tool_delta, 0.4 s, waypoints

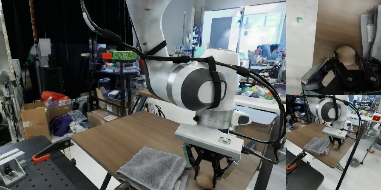R 173 353 403, -2 100 -2, -83 -1 56, 43. Camera 373, 0 27 96, 100 0 0

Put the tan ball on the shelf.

R497501476500500500460
